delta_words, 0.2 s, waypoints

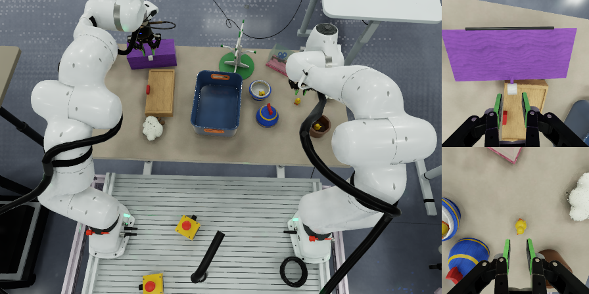R 358 1057 703, 2 100 -1, 100 -2 -9, 30. L -296 1017 872, 0 100 0, 99 0 11, 36. Camera 1149, 2 92 39, 100 -2 0

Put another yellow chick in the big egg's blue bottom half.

R right 8 down 11 near 5 tipaway 1 cw 1 tipleft 1 L close 1
